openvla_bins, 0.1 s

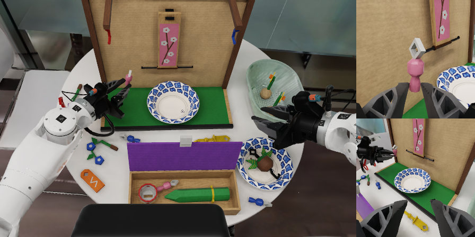R 204 -11 728, -64 -31 70, 72 -56 41, 28. L -164 -109 918, 56 -60 57, 79 59 -15, 14. Camera 847, 6 -53 -84

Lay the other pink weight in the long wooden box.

128 128 128 128 128 128 103 128 134 121 124 126 138 0
